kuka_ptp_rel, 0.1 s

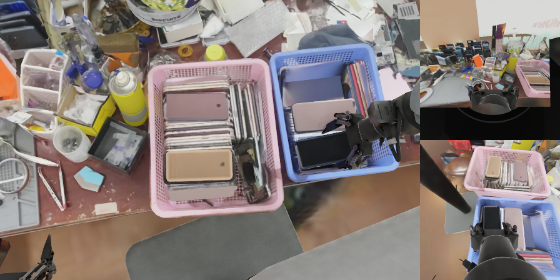R joints 44 -9 -112 113 20 -12 -46, 270 -317 82, 8 40 -91, 98 -18 1, 79. L joints 118 -69 -72 -137 -24 32 32, 293 322 231, 78 -24 -57, -29 -96 0, 89. Camera 126 25 1090, 25 -10 -96, -36 -93 0

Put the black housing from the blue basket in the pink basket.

R: PTP_REL {A1 -0.02, A2 0.01, A3 0.05, A4 -0.02, A5 0.11, A6 -0.01, A7 -0.06}
R: GRIP(55.4)
